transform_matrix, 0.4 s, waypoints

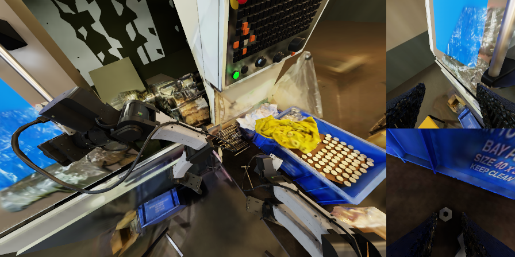R 219 -217 15, 61 -23 -76, -33 -94 1, 37. L -93 424 531, -38 91 -19, 88 29 -37, 76. Camera -81 -3 733, 50 36 -79, 36 -91 -18
right matrix: 0.719 -0.334 0.609 0.219 -0.246 -0.942 -0.228 -0.217 0.650 0.014 -0.760 0.015; gripper: 0.037
left matrix: 0.286 0.881 -0.376 -0.093 0.304 0.289 0.908 0.424 0.909 -0.374 -0.185 0.531; gripper: 0.076

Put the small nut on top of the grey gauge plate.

right matrix: 0.711 -0.333 0.619 0.222 -0.253 -0.943 -0.217 -0.214 0.656 -0.002 -0.755 0.012
left matrix: 0.286 0.881 -0.377 -0.094 0.305 0.289 0.908 0.424 0.909 -0.374 -0.186 0.531
